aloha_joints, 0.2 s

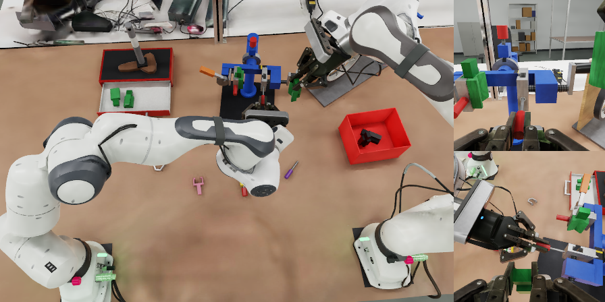R joints 18 -17 2 -121 39 108 -88, 412 -205 436, -9 60 -80, 99 15 0, 25. L joints -41 35 -39 -99 107 106 -120, 435 -123 313, 96 -13 -26, -14 -99 0, 14. Camera -164 24 1267, 41 -2 -91, -6 -100 -1
[-0.708, 0.605, -0.687, -1.727, 1.869, 1.850, -2.100, 0.16, 0.320, -0.288, 0.043, -2.111, 0.685, 1.888, -1.540, 0.28]

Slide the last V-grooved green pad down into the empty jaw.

[-0.708, 0.605, -0.687, -1.727, 1.869, 1.850, -2.100, 0.00, 0.324, -0.229, 0.062, -2.000, 0.681, 1.883, -1.452, 0.00]
